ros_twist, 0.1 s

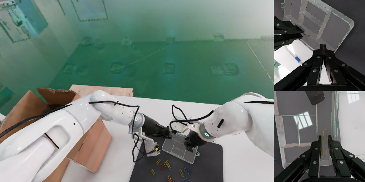R 503 -68 26, 18 14 -97, 96 -24 15, 13. L 507 12 36, 19 -55 -81, -14 81 -58, 0. Camera 225 20 713, 60 25 -76, 26 -96 -12

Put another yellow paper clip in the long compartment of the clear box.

right_twist: {linear: {x: -0.007, y: 0.000, z: 0.094}, angular: {x: -0.01, y: 0.00, z: 0.03}}
right_gripper: {position: 0.012}
left_twist: {linear: {x: 0.000, y: 0.000, z: 0.000}, angular: {x: 0.00, y: 0.00, z: 0.00}}
left_gripper: {position: 0.000}
